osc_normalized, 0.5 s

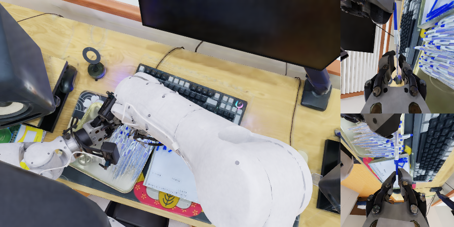R 361 -1 143, 0 -2 -100, 98 -18 0, 4. L 373 97 108, 78 -58 -22, -38 -17 -91, 8. Camera 205 -112 958, 25 8 -96, 31 -95 0

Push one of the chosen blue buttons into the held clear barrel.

[0.024, 0.129, -0.039, 0.000, -0.001, 0.001, 1.00, -0.001, -0.002, 0.000, 0.000, 0.000, 0.000, 1.00]
